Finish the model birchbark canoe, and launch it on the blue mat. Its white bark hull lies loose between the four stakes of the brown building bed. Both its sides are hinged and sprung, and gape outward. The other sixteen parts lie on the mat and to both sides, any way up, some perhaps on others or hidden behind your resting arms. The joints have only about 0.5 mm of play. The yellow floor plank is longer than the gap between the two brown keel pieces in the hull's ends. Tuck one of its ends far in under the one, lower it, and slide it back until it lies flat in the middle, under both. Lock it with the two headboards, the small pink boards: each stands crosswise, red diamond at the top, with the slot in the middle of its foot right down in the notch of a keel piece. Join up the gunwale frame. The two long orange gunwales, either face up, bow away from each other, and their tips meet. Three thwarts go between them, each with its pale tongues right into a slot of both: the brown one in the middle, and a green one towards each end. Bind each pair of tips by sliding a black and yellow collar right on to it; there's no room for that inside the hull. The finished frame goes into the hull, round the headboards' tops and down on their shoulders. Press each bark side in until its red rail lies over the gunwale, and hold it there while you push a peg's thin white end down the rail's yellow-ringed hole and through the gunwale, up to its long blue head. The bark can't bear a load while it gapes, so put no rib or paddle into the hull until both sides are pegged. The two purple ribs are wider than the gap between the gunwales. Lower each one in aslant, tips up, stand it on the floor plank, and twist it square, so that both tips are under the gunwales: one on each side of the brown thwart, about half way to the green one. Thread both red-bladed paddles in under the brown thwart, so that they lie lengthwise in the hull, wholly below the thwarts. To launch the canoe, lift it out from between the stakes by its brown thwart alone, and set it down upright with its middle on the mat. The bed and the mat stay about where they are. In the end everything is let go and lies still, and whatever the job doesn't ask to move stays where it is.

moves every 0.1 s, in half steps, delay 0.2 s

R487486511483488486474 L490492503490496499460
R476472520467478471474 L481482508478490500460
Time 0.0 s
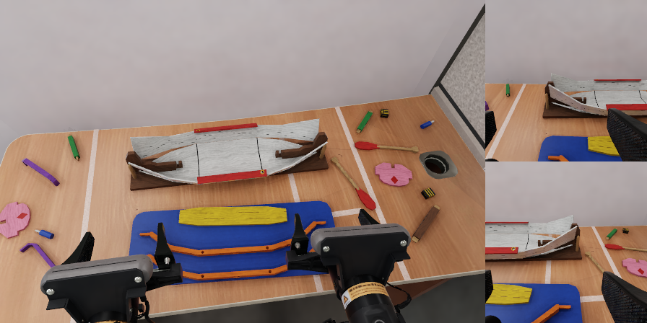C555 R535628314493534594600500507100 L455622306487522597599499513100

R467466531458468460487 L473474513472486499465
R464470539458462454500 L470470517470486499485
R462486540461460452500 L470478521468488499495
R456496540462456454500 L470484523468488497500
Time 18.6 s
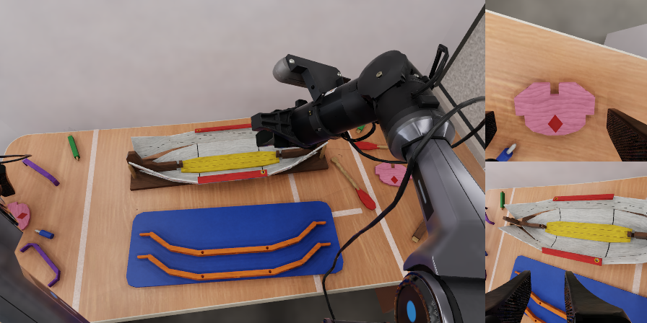C555 R509612340444577529582549529030 L382658328501600499463501593099

L496520498
L498516498
L498512498
L498512498
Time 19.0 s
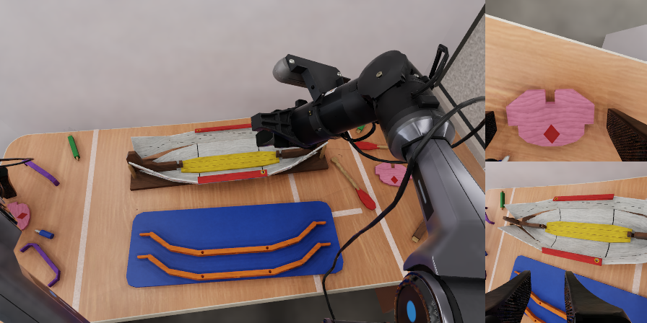C555 R509612340444577529582549529030 L381661329500600500463500593099

L498510496
L498510496
L500510498
L500506498
hold
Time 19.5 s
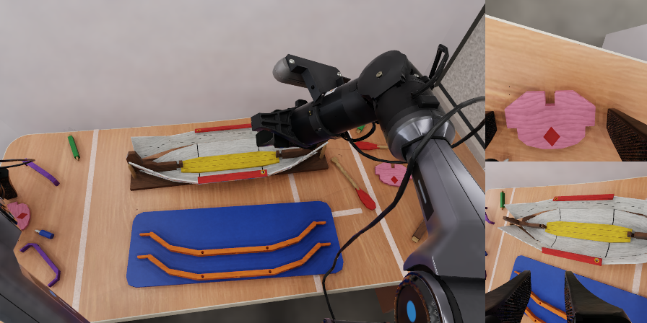C555 R509612340444577529582549529030 L381662328500600500464500593099

L500500500500500498467
L500500500500500500467
L500498500500500500481
L500498500500500500488
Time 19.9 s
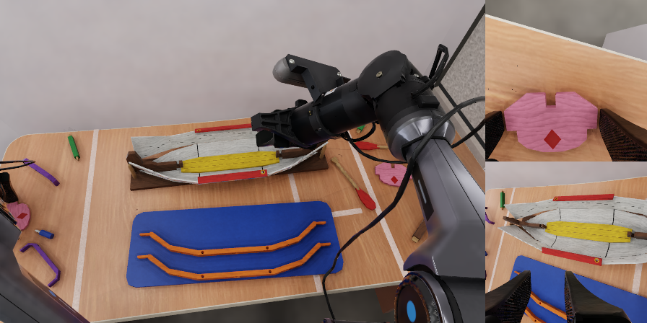C555 R509612340444577529582549529030 L381663328500600500464500593082

L500498500500500500488
L500498500500500500488
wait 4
L500484500
L502468500
L518460504502502496490
L532456505505502494490
L575448512514504485490
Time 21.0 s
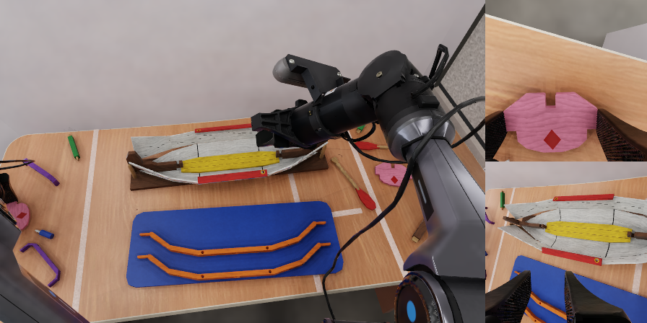C555 R509612340444577529582549529030 L381661328501600500464500593079

L617444516519506476490
L649446519523508470490
L659448520525510466490
L661450522527510469490
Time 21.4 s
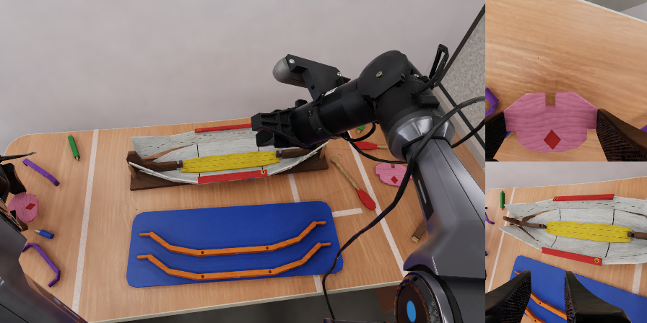C555 R509612340444577529582549529030 L393653330509599508464496593079

L659452522529510469490
L659452520527508467490
L659454520528508465490
L651456521526508464490
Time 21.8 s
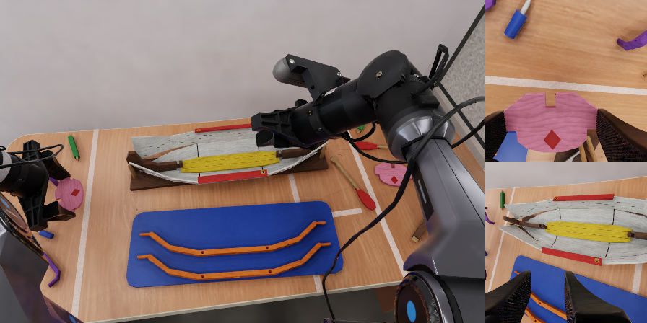C555 R509612340444577529582549529030 L415646332525595520467489594079

L645458521525508466490
L639458518522508466490
L635460516516508463490
L641458514510506461490
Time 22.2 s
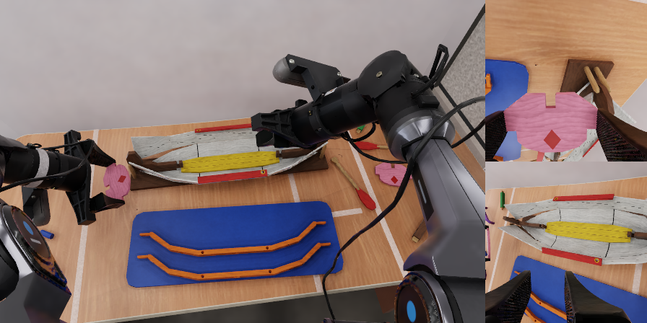C555 R509612340444577529582549529030 L443638336545583533467481593079

L651456513506506456490
L660454512496506457490
L662454512488504457490
L660454512488504459490
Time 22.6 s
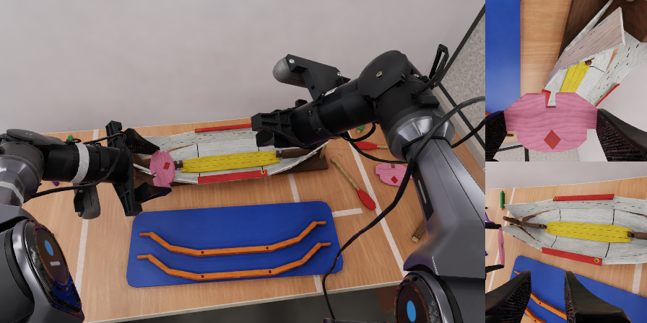C555 R509612340444577529582549529030 L465632339562570536467482593079

L658454510490502459490
L640460510494500463490
L621468512495498467490
L574482507496498478490
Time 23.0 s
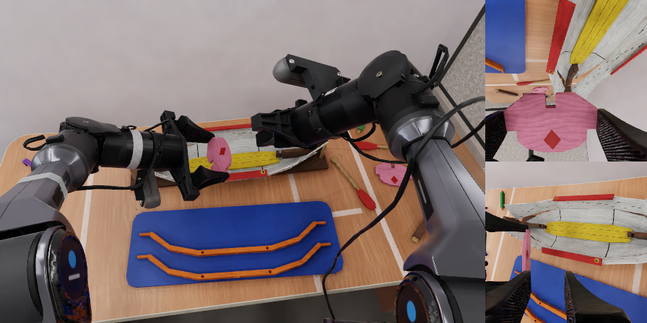C555 R509612340444577529582549529030 L491625341577557530467494594079

L536494506497498488490
L512502501496498496490
L504506500
L504506498
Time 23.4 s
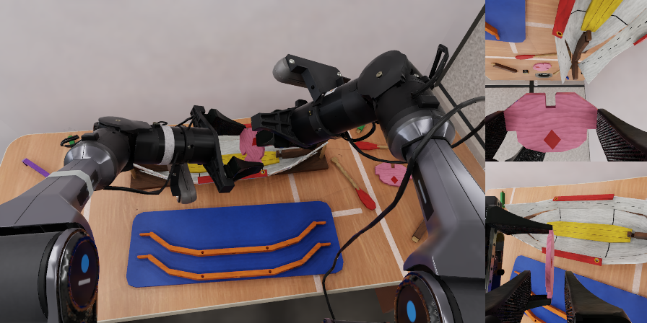C555 R509612340444577529582549529030 L503621343582548531466498594079

L504504496
L504504498
hold
hold
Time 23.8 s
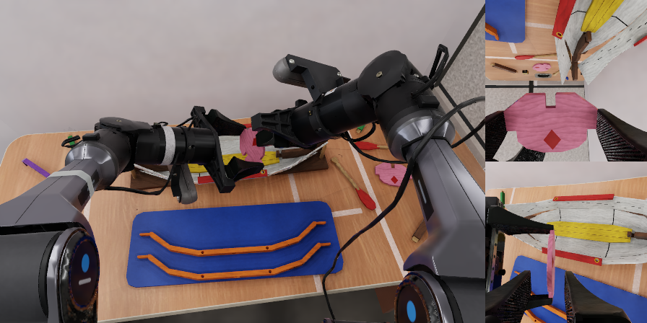C555 R509612340444577529582549529030 L503621343582548530466499594079

hold
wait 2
R487516507500500500492
R476532516502500500492
R474536519
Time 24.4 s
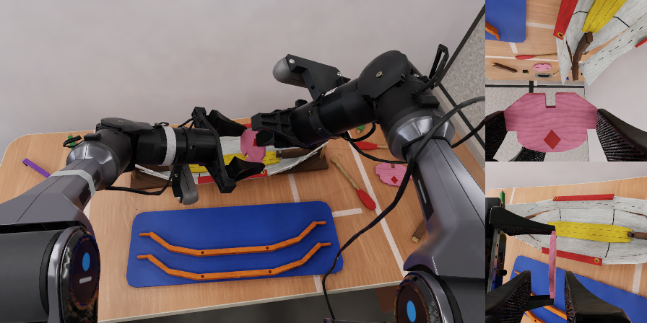C555 R509612340444577529582549529030 L504622343582548530466500594079

R476538524
R484528518
R491518513
R495512510
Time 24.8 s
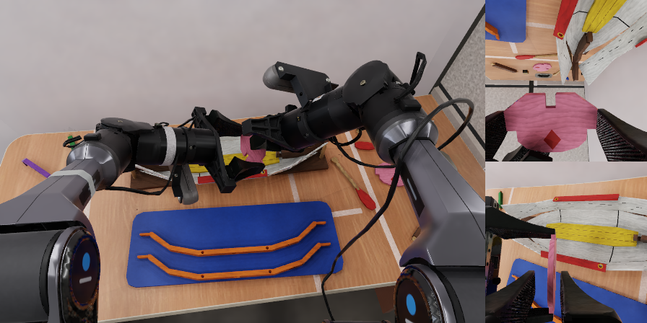C555 R506617342444577530582549529022 L504622343582548530466500594079

R497510508
R497510506
R498508504
R498504502500500498477
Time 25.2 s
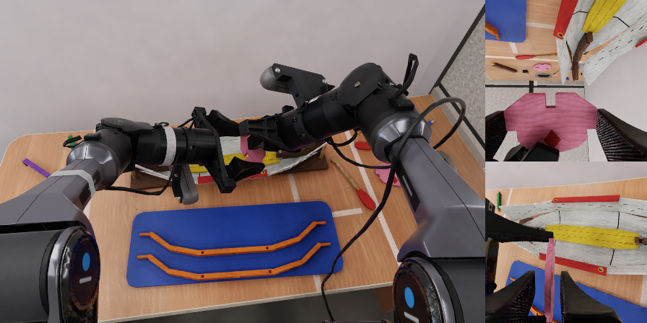C555 R505618343444577530582549529022 L504622343582548530466500594079

R498502502500500498477
R500500500500500498492
hold
hold
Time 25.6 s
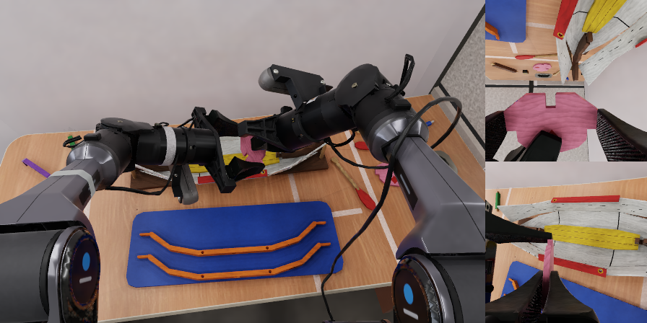C555 R505618343444577530582548530004 L504622343582548530466500594079

hold
hold
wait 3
L500498500500500500520
L500498500502500500520
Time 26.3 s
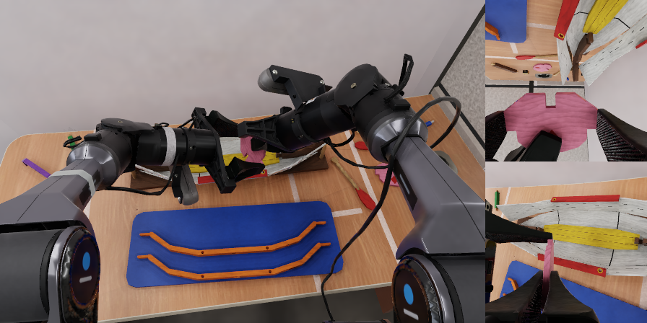C555 R505619343444578530583548530004 L504622343582548530466500594079

L500498500502500500513
hold
hold
hold
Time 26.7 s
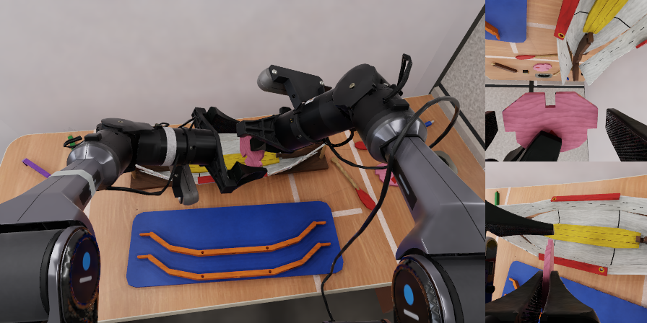C555 R505619343444578530583548528005 L504622343582548530466500594097

L488494495
L481490492
L481490490
L481490488
L483492486
L483492484
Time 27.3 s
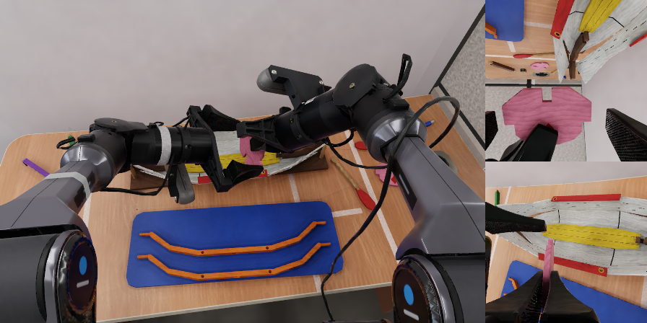C555 R505619343444578530583548529005 L502620343582547532464499593097

L483490486
L483490486
L483492486
L489492489
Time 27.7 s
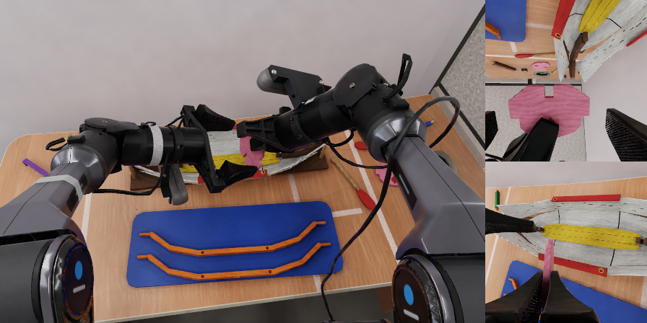C555 R505619343444578530583548530005 L499619342582547532464499593097

L493494491
L497496494
L497498494
L497498494
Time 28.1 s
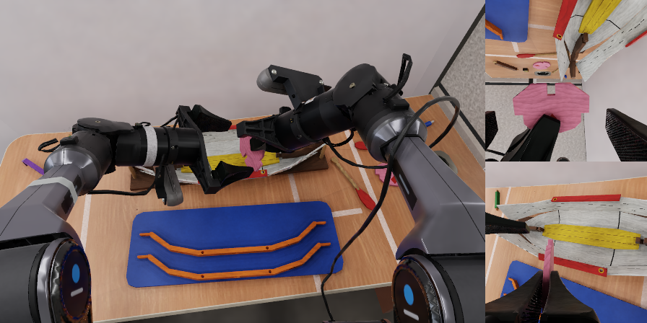C555 R505619343444578530583548530005 L498618341582547531465499594097

L497498494
L498498496
hold
hold
